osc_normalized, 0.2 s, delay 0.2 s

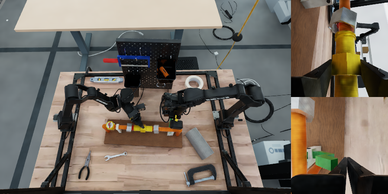R 17 -150 129, 1 24 -97, 100 -5 0, 0. L -42 10 114, -78 -61 -13, -17 1 99, 37. Camera -314 -31 1029, 45 2 -89, 0 -100 -3

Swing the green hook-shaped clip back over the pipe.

[-0.030, 0.000, 0.022, 0.003, 0.007, 0.002, 1.00, 0.000, 0.000, 0.000, 0.000, 0.000, 0.000, 0.52]
